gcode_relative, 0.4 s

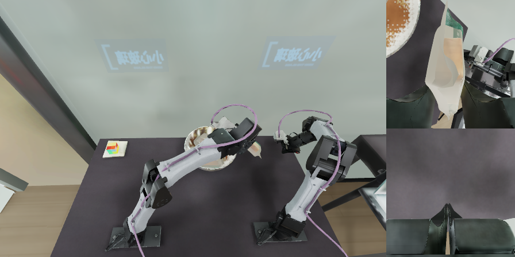R 363 -442 85, 15 45 -88, 98 -16 9, 0. L 296 -178 276, 67 -39 -63, 31 -62 72, 35. Camera -127 66 863, 66 -2 -75, -3 -100 0

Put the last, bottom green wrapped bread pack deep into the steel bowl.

T1 G91 G1 X-1.2 Y0.7 Z0.0
T2 G91 G1 X10.8 Y93.4 Z-18.8 A5.8 B16.2 C14.8 S34.2
